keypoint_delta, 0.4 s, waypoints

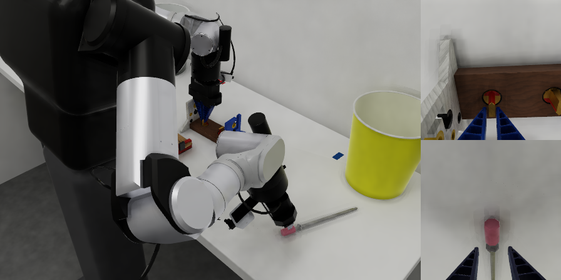R 172 774 662, 29 95 12, -38 0 92, 32. L -26 778 1096, -1 100 0, 71 1 -70, 13. Camera 822, -1 62 78, 100 1 0

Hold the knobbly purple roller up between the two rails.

R500500500498500504502500496 L492430500500500507507500500
